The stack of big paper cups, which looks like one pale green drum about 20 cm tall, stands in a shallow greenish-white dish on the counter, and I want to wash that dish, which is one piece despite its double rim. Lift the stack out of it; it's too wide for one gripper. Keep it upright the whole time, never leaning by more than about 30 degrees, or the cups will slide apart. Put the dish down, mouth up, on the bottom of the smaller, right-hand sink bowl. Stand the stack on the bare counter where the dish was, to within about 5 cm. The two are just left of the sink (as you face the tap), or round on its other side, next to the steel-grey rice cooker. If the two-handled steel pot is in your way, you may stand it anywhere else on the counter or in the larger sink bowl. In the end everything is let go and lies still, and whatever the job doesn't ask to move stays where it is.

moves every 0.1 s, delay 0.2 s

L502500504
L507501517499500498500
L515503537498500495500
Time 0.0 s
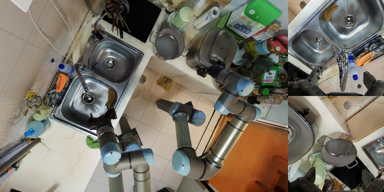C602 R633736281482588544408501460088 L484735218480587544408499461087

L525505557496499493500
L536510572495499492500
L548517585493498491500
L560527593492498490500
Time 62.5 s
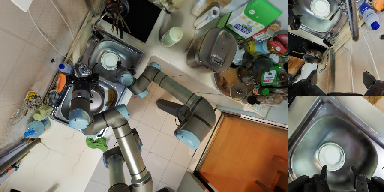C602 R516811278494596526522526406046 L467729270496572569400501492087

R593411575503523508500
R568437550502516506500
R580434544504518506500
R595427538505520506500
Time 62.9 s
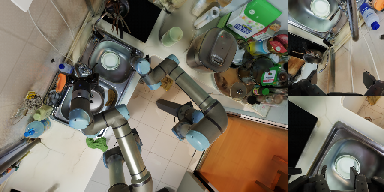C602 R539789298492595529501529404046 L467729270496572569400501492087

R584436533504518505500
R574447518504515505500
R566455511504514504500
R568453509504514504500
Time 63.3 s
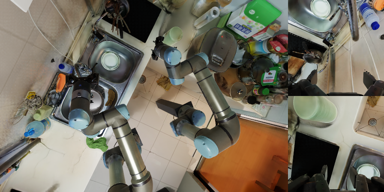C602 R569766311493593536478533408046 L467729270496572569400501492087

R529480502501506502500
R507494500
hold
hold
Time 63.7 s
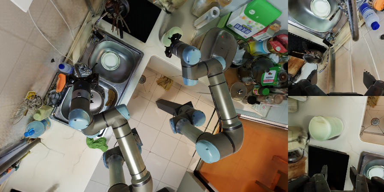C602 R586754314494592539465535413046 L467729270496572569400501492087

hold
L504504507
L515516527500503500500
L535534556500506501500
L558555581500510501500
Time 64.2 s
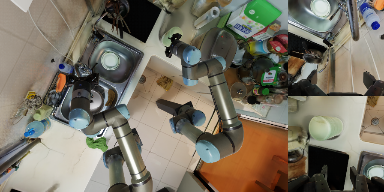C602 R586754314494592540465535413046 L468729272496572569400501493087

L584572595500512500500
L561552563500509500500
L577561562500510500500
L604578566500512501500
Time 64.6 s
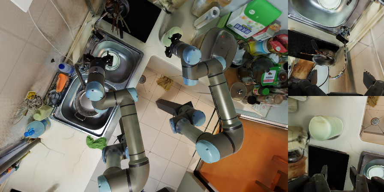C602 R586754314494592540465535413046 L489749300504572569400501505087

L594570557500510500500
L602573543500510500500
L623585534500512500500
L611576528500511500500
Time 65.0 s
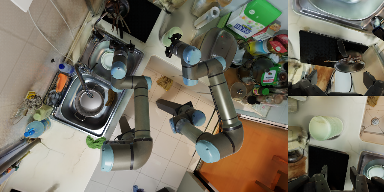C602 R586754314494592540465535413046 L522774322512572569402500518087

L605573511500510500500
L613580499501511500500
L600570497500510500500
L583560487501508500500
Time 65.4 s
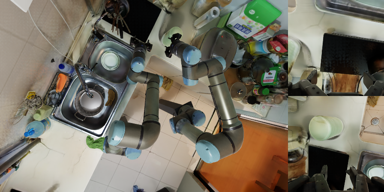C602 R586754314494592540465535413046 L561801329521572566405500531087

L578556482501508500500
L590566475501509500500
L552541482500505500500
L522518491
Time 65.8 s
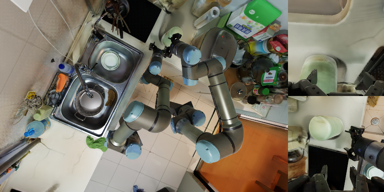C602 R586754314494592540465535413046 L596825325529571564409500542087

L505504498
hold
hold
hold
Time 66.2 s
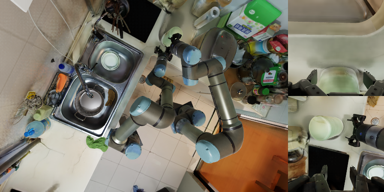C602 R586754314494592540465535413046 L605833321531571563411500545087

L502502504500501500472
L504504509500501500472
L505505514500501500473
L505505514500501500489
L505503514
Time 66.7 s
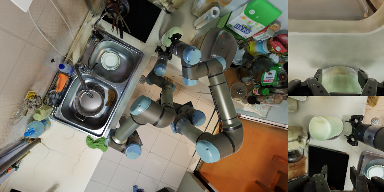C602 R586754314494592540465535413046 L606833323532571563411500546064

L505503513
L505502514
L506502514
L506501514
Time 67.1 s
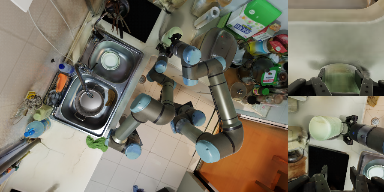C602 R586754314494592540465535413046 L609835329532571563411500546059

L506500514
L506500514
L507500514
L507501513
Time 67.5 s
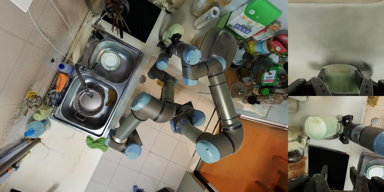C602 R586754314494592540465535413046 L611835334532571563411500546059

L506501513
L506501513
L506500514
L507500514
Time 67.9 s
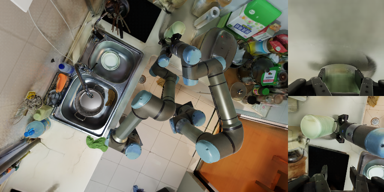C602 R586754314494592540465535413046 L614835339532571563411500546059

L506500514
L506501513
L506501514
L507501514
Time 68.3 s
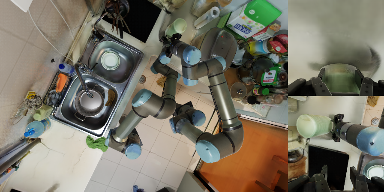C602 R586754314494592540465535413046 L617835344532571563411500546059

L506500514
L506501513
L506501513
L507501514
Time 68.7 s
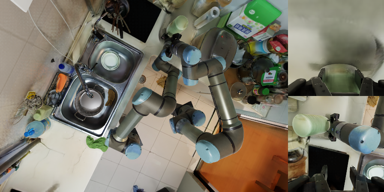C602 R586754314494592540465535413046 L619835348532571563411500546059

L506500514
L506500514
L506500513
L506501514
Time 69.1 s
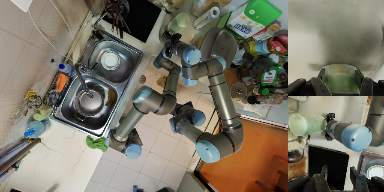C602 R586754314494592540465535413046 L621835353532571563411500546059

L506501514
L506501514
L506501513
L501501504
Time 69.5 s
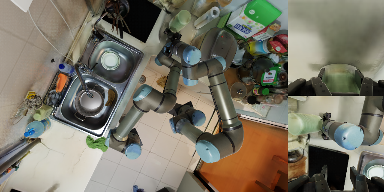C602 R586754314494592540465535413046 L624835358532571563411500546059

L496500495
L494500490
L495495491
L495495492
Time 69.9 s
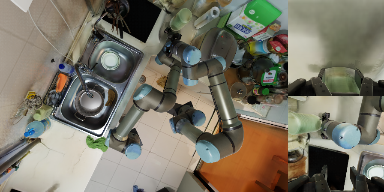C602 R586754314494592540465535413046 L624836359532571562411500546059

L495495492
L496495493
L497495494
L497495495
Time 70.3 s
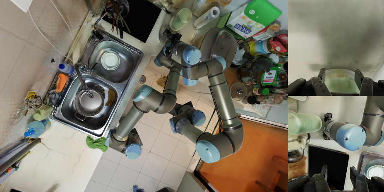C602 R586754314494592540465535413046 L622835355532571562411500546059

L498495495
L498495495
L498495496
L498495497
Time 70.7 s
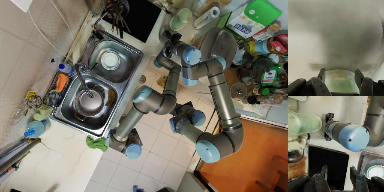C602 R586754314494592540465535413046 L621834353532571562411500546059

L498496497
L497493494
L495491491
L496491492
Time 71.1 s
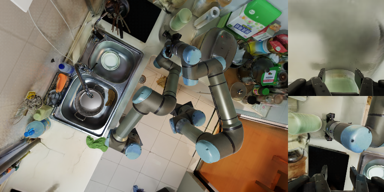C602 R586754314494592540465535413046 L621833352532571562411500546059

L498494496
L500497499
L500497500
L500497500
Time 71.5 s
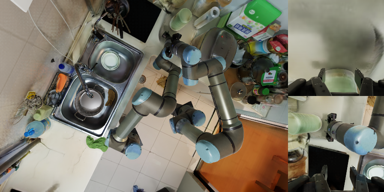C602 R586754314494592540465535413046 L619832350532571562411500546059

L500497500
L500498500
L500498500
hold
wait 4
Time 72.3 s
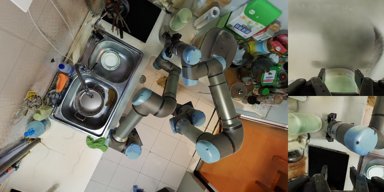C602 R586754314494592540465535413046 L619831350532571563411500546059

hold
hold
hold
hold
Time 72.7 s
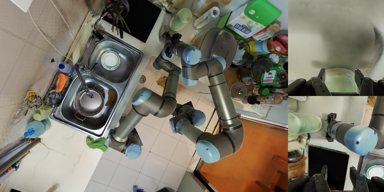C602 R586754314494592540465535413046 L619831350532571563411500546059

hold
hold
hold
hold
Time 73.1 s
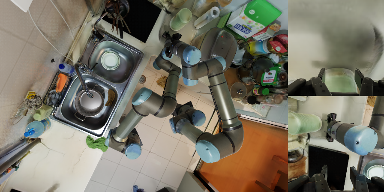C602 R586754314494592540465535413046 L619831350532571563411500546059

hold
hold
